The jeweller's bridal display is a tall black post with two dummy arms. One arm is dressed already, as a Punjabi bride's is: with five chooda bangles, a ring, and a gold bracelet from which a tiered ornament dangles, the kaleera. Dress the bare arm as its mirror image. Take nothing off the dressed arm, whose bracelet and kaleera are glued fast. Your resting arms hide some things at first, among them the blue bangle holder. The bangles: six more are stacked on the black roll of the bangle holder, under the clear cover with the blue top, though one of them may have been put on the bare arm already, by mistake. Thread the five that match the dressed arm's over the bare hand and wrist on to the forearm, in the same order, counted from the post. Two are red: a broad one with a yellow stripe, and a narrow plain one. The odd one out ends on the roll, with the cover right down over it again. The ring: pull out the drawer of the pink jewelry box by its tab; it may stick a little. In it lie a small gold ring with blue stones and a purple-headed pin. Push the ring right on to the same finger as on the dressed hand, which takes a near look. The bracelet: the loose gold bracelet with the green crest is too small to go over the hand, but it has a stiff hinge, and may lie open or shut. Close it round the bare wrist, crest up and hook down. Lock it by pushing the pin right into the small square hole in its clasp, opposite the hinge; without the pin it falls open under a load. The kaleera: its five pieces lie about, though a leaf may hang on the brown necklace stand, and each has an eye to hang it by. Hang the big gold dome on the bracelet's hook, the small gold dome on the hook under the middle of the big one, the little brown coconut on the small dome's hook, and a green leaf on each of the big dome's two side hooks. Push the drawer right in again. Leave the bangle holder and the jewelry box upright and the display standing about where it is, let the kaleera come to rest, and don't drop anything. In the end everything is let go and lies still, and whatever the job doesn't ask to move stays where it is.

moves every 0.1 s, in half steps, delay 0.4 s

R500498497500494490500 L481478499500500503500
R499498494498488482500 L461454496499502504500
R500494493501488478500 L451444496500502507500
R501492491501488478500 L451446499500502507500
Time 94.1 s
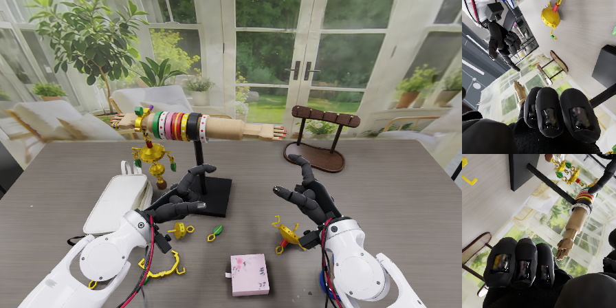C543 R526613346408502540460493409098e574604218 L484614336599497487513509599093e406604231

R503494490501486478500 L451444499
R504492491501486478500 L453446500499500504500
R508494489502488477500 L453446503
R511492488502488477500 L452444505501500506500
R512494487501488478500 L451446506
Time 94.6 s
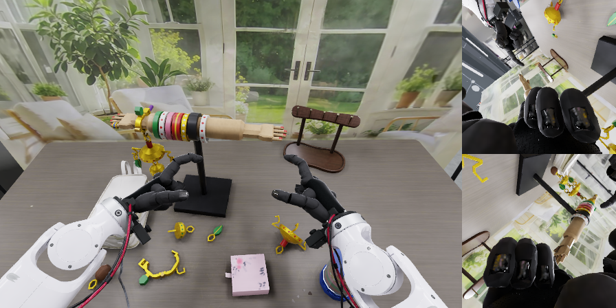C543 R525613344406519530470498405098e581601219 L474601335599500485514511598093e398599230

R517496483499486477460 L453446510
R521496478499486477460 L452448515500500503500
R522496479501488478462 L451446516
R526500474501486478482 L449448522
R529502469500486476492 L450450528
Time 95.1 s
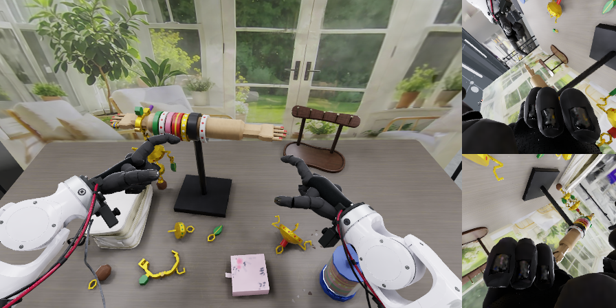C543 R527613340409536519481503402075e589595220 L463588336599503485514512598093e390593230

R532502469499488477500 L451452531
R535504466499488477500 L450454535
R541506463499486477500 L450458542
R541506463499486477500 L452458542
R544510463499488477500 L454462546503498500500
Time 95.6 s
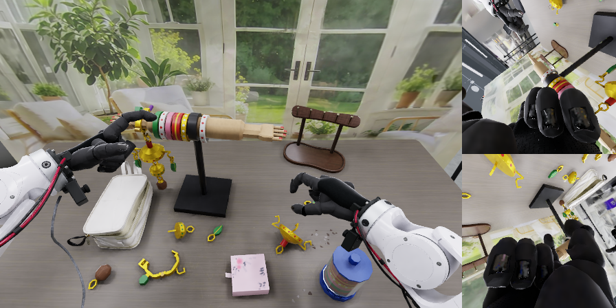C543 R534612333416554508493505400035e599586218 L451576341599504485515512598093e385588235

R545514458499486477500 L455468552502498497500
R546514460499486477500 L457472553
R549516459499488477500 L461474558502498497500
R550520458499488477500 L463476562504500495500
R549524456498488479500 L464480560504500495500
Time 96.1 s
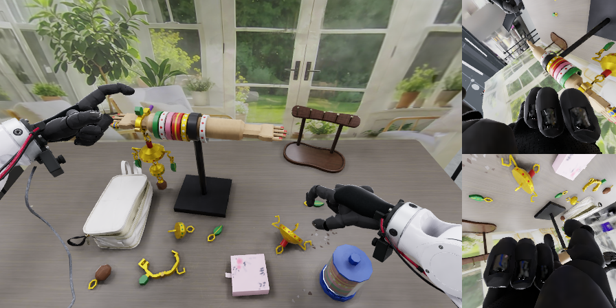C543 R544614324427569499506505400035e606575214 L440567352599503486514511598093e384584245

R546526460499488477500 L465484561504500495500
R547530462499488477500 L468486565505500494500
R543528464498488482500 L471488561503500492500
R529518477498494489500 L482490539
R513508492 L487494532
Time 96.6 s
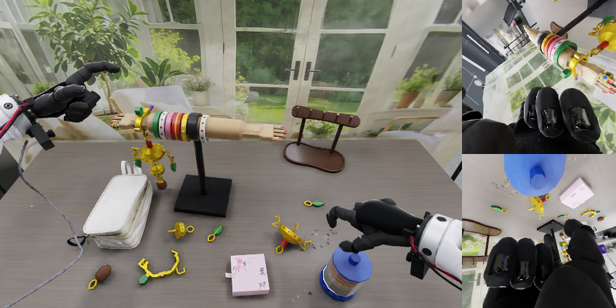C543 R556619314443582491518503402035e610567209 L430562366599501486514507599093e387581258

L487496532502500497500
L487496532
L488496526502502497500
L493496520
L494496518
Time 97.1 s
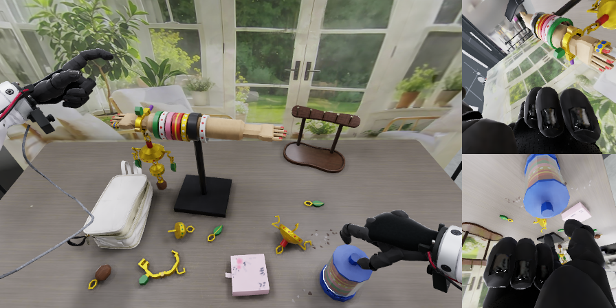C543 R561623309451586488524500403035e610564205 L425560375599498486515505599093e391577269

L495498516501500498500
L495498514
L495500514500500497500
L496500512
L500500507
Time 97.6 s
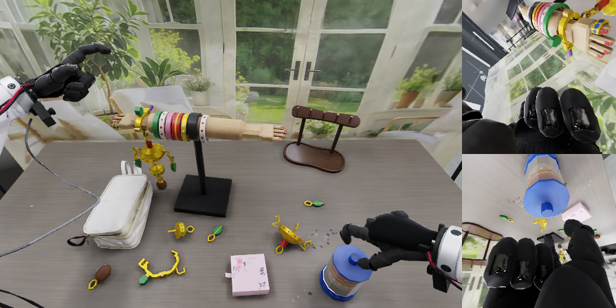C543 R561623309451586488524500403035e610564205 L423559381599496485515503599093e394573275

hold
hold
hold
hold
hold
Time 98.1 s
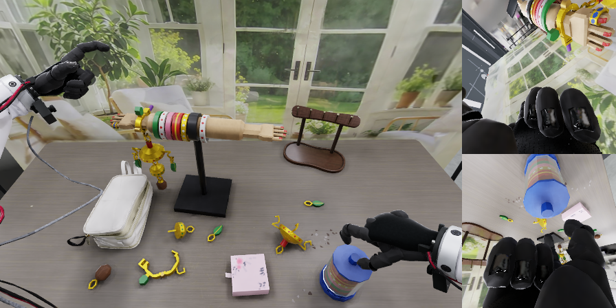C543 R561623309451586488524500403035e610564206 L421559383599495485515503599093e396570278

hold
R509514501500496500500
R515528503500492500500
R518532503500492500500
R510518503
R504514501
R500516500
R500518500
R500516500
